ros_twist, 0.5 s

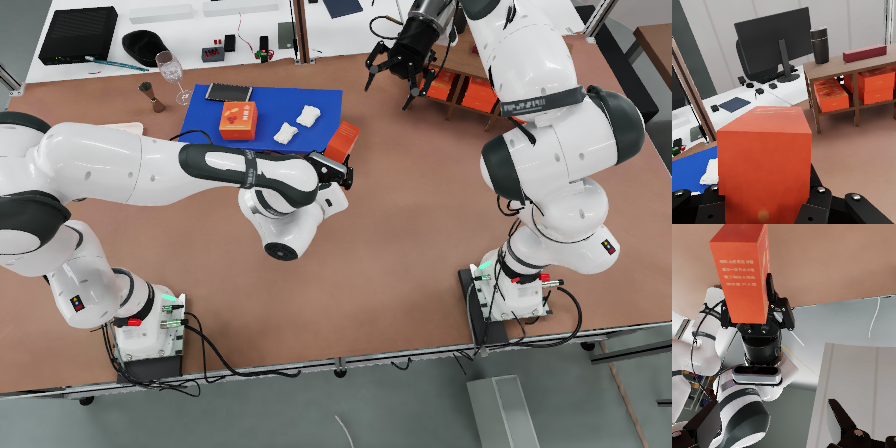R 278 -164 489, -66 55 -51, -49 -83 -26, 88. L 271 -56 319, 86 -41 -31, -48 -85 -21, 50. Camera -320 -10 1136, 43 -3 -90, -10 -99 -2

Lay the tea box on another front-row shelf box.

right_twist: {linear: {x: 0.108, y: 0.003, z: -0.121}, angular: {x: -0.08, y: -0.05, z: 0.00}}
right_gripper: {position: 0.089}
left_twist: {linear: {x: -0.001, y: 0.002, z: -0.001}, angular: {x: 0.00, y: 0.00, z: 0.00}}
left_gripper: {position: 0.011}
